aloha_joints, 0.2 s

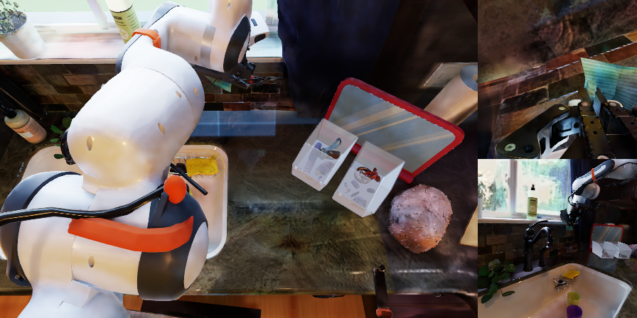R joints -3 27 -4 -84 7 125 2, 753 -67 249, 25 5 -97, 20 97 10, 9. Camera 165 -171 850, 47 7 -88, 13 -99 -1
[-0.052, 0.463, -0.073, -1.465, 0.128, 2.176, 0.037, 0.10]

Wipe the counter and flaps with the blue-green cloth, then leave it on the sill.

[-0.060, 0.485, -0.102, -1.500, 0.145, 2.222, 0.145, 0.00]
